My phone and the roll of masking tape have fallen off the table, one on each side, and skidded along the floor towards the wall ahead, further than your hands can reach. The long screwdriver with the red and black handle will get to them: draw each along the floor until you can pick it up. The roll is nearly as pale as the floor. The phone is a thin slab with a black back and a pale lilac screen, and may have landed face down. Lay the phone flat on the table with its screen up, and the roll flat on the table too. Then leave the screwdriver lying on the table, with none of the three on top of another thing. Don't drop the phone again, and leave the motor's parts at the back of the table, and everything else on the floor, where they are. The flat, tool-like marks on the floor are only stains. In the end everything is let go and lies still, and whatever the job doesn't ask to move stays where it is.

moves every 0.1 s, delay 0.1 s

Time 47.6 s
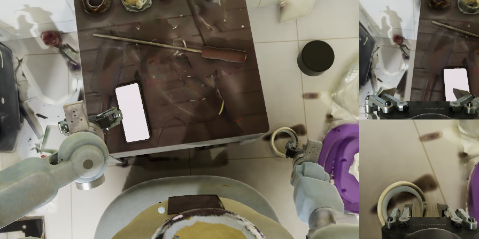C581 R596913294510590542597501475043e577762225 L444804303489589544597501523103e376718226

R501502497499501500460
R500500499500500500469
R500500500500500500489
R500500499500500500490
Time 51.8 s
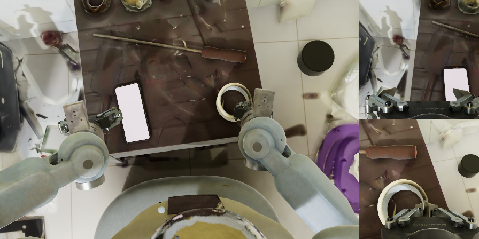C581 R543822311504591542599501488010e601752213 L444804303489589544597501523103e376718226

R498509503e512495518
R499506503e517493522
R502501504
R500500502
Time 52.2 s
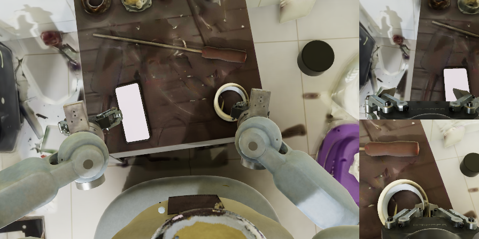C581 R542825312504591542599501488010e604751217 L444804303489589544597501523103e376718226

hold
R501499502
R501499502
R501499502
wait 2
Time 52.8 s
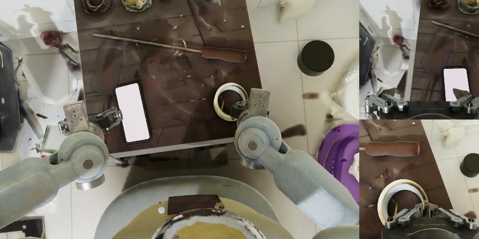C581 R542824312504591542599501488010e604751218 L444804303489589544597501523103e376718226

hold
hold
R500500500500500500526
R500500500500500500526
R500500500500500500522
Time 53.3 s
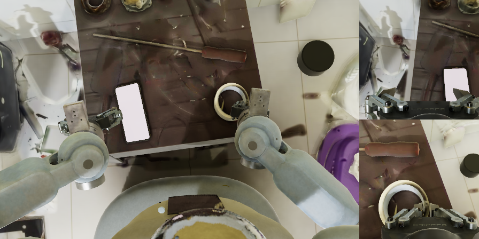C581 R542824312504591542599501488029e604750218 L444804303489589544597501523103e376718226

R500501500500500500506
hold
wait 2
R500496500
R500493500
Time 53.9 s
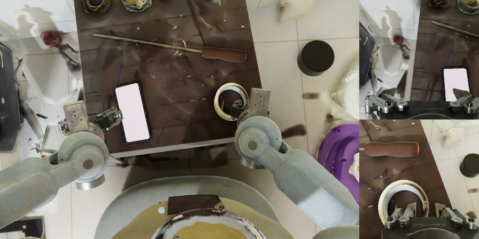C581 R543824312504591542599501488035e605750219 L444804303489589544597501523103e376718226

R501484501e513492512
R502477501501500500500e518489515
R510469503506499499517
R515466499508499499517
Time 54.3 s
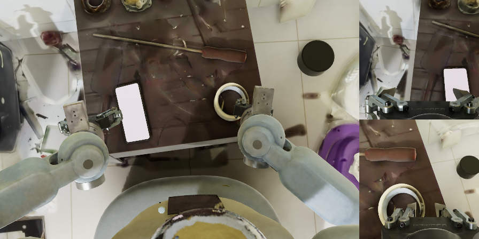C581 R544818312505590544599500488037e610746221 L444804303489589544597501523103e376718226

R527468496510500498536
R534469496514500499527e541457480
R535476494513499499537e539454480
R531482493511499498524
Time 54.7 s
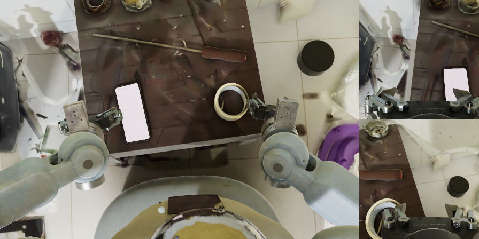C581 R559804313507579561599501488080e624733215 L444804303489589544597501523103e376718226

R521489494507500499522
R513494494504500499511
R505496498502500500506
R501499498
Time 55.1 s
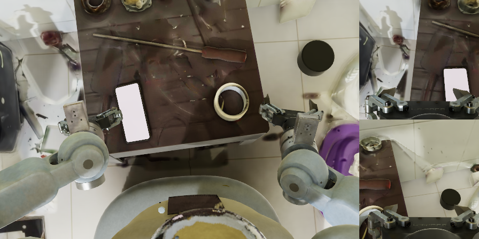C581 R565801312508574567599500488102e631723211 L444804303489589544597501523103e376718226

hold
hold
hold
hold
